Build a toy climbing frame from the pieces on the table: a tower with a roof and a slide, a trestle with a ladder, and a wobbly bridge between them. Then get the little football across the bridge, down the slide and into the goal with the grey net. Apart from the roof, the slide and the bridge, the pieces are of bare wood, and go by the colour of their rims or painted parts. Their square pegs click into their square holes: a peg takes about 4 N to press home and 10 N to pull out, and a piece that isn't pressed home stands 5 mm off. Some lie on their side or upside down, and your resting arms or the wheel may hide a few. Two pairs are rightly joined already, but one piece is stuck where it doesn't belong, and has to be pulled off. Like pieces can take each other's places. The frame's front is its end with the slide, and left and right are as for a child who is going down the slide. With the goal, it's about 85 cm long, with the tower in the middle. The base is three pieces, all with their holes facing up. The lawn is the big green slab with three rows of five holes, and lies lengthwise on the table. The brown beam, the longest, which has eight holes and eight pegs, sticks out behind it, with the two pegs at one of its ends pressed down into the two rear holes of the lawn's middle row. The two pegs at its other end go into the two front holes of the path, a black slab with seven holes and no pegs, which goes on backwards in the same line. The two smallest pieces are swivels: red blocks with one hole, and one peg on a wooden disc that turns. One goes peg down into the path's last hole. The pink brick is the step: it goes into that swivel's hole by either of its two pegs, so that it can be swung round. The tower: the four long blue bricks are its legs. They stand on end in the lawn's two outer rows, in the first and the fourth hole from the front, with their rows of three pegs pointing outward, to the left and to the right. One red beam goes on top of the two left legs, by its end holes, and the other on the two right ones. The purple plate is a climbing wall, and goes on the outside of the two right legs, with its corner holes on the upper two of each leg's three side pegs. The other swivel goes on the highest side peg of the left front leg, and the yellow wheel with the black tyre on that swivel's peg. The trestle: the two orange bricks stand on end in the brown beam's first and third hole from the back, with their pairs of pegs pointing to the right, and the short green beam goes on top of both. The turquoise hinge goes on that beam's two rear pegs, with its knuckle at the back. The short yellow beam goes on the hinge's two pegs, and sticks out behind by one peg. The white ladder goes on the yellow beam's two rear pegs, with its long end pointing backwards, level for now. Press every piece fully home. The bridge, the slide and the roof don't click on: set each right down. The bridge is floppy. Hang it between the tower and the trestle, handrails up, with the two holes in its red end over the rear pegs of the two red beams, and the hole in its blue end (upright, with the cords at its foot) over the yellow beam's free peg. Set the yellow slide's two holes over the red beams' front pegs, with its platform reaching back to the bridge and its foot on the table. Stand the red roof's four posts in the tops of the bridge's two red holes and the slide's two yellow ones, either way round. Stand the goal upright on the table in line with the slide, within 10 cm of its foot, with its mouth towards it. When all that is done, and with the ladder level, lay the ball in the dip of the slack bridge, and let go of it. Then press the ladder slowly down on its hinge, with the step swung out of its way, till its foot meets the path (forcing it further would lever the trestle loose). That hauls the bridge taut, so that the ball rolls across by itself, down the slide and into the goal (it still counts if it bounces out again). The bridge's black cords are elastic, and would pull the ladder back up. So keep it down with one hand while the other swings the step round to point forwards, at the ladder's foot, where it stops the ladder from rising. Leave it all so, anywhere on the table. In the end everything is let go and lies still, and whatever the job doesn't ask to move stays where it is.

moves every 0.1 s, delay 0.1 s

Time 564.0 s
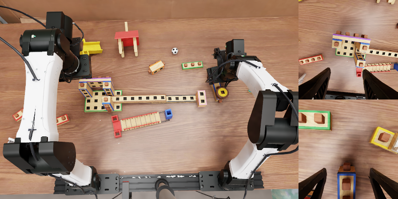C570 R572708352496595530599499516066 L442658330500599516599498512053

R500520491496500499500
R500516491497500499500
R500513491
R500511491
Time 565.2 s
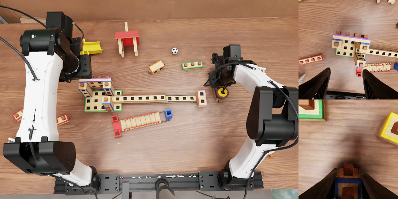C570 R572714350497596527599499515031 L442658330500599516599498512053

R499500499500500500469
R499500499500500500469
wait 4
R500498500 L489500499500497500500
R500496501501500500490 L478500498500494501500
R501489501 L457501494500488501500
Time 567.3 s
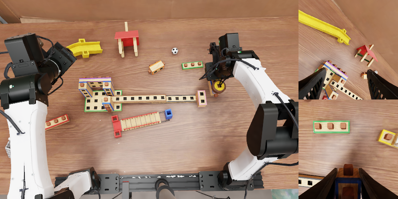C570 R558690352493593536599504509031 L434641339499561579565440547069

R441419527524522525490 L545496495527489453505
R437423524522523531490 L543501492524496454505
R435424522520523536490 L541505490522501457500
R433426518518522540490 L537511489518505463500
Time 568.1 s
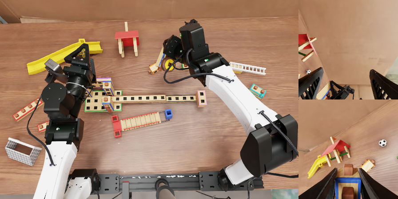C570 R513660364462558572577563489031 L453636340519501598505400500076

R430451499501505550490 L511515509498502496500
R429466496497499548490 L508511503
R428480494494494544490 L506505499
R436487492496490536490 L505501497
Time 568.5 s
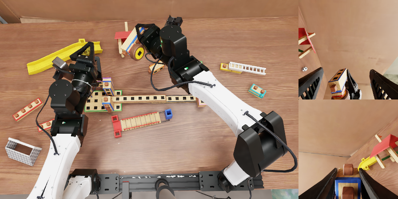C570 R484642365440520577527596496031 L456640343522502598500400502076

R443487491499488529490 L505501497
R460486493501490519490 L504501497
R473486495502492512490 L504501497
R487480498504495508490 L503503497
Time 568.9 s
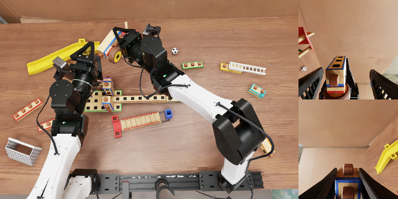C570 R469645363430508571506600496031 L456639343522501598500400501076

R493474499505497506490 L502503497
R494474498504497504490 L502502497
R495475499504497504490
R496475500505498503490
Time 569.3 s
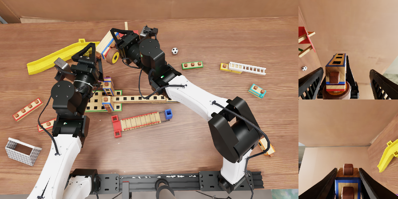C570 R468645362429506570503600495031 L457640343522501598500400501076

R497475500505498503490
R498480500504498502490
R499488500503499501490
R500493500
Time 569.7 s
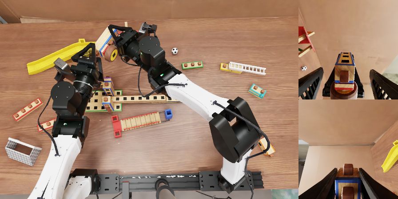C570 R467640362428502569501600498031 L457640342522501598500400501076

R501496500
R501497501
R501497501
R501497501
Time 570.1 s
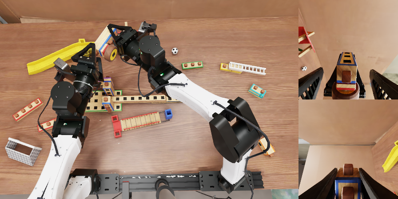C570 R466639362428501569501600499031 L457640342522501598500400501076

R501498500
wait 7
L501500503
L501500505
L502500511
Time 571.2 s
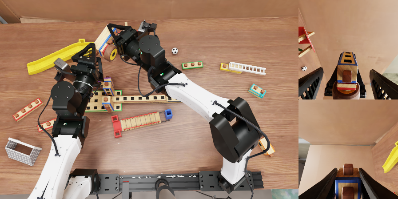C570 R466639362428501569501600500031 L457639342522500597500400500076

L503500517
L504498521
L504490523
L503484522504499500500
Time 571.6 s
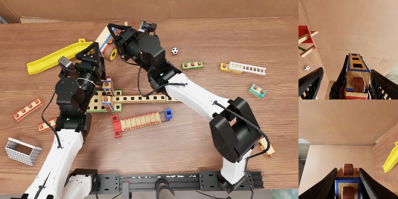C570 R466639362428501569501600500031 L459643346523504597500400504076

L502485521504499500500
L500487516503499500500
L500488513
L500487509503499500500
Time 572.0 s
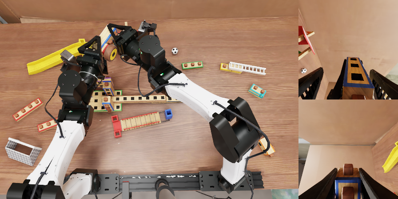C570 R466639362428501569501600500031 L460643351523503597500400503076

L500487508503499499500
L499488507
L499488507
L499488507
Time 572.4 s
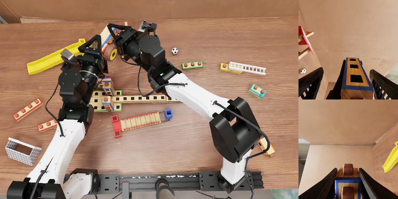C570 R466639362428501569501600500031 L460642351523502597500400502076

L499488507
L499491505502499500460
L499495502501500500460
L499498501500500500460
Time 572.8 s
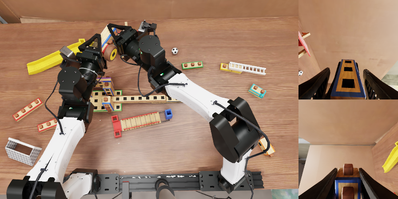C570 R466639362428501569501600500031 L460640353523500597500400500037

L500499501500500500464
L500500501500500500470
L500500501500500500470
L499500500500500500470
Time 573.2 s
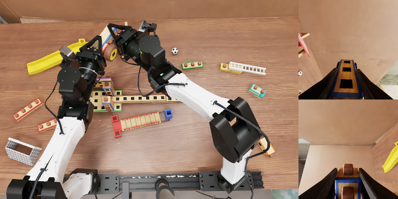C570 R467639363428501569501600500031 L460639353523500597500400500031

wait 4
R500500500500500500523
R500500500500500500523
R500500500500500500519
hold
R500502500
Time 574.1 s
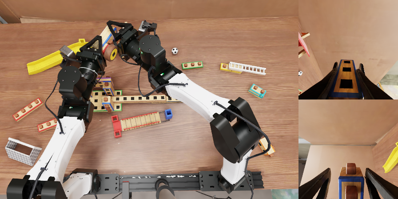C570 R467638362428500569501600500053 L460640353523500597500400500031

R500502500
R501502499
R503501498
R509501495
R515503492
R520508487
